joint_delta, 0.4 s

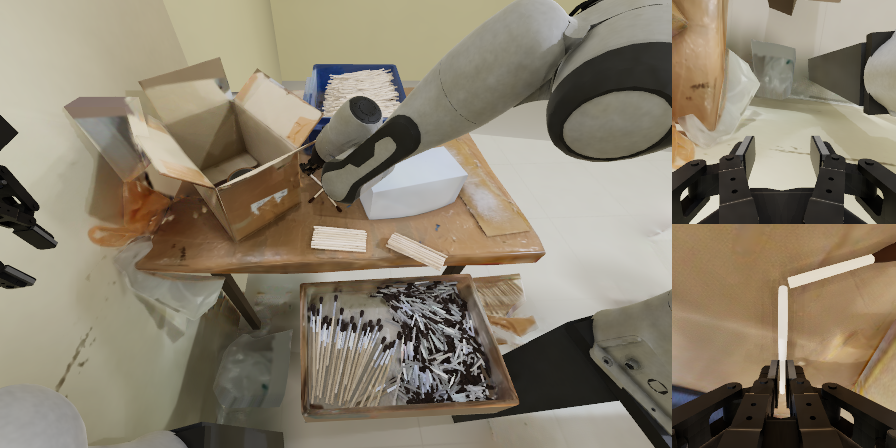R joints 49 59 -10 -87 15 180 142, 639 75 27, 50 31 -81, -43 90 7, 6. L joints 14 -59 -5 -168 -5 108 61, 246 471 287, 0 0 -100, -100 6 0, 46. Camera -5 150 561, 61 -15 -78, -23 -97 0

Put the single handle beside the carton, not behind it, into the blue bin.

R514388494365516541504494 L500500500500500500500501
